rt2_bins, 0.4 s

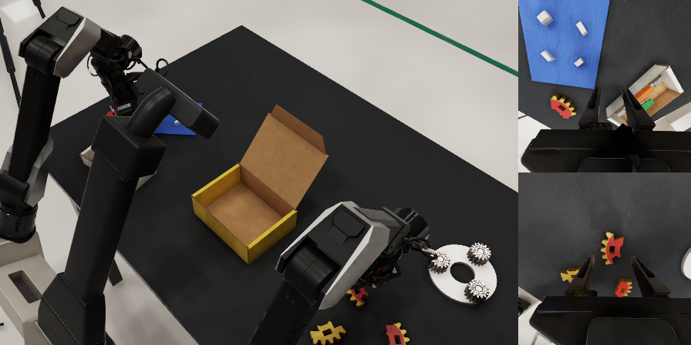R 377 -304 51, 10 18 -98, 87 -49 0, 64. L 323 373 64, 15 -26 -95, -59 -80 13, 34. Camera -106 -516 964, 45 47 -76, 72 -69 0

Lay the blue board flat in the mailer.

0 128 128 128 128 128 128 87 159 133 125 143 133 181 169
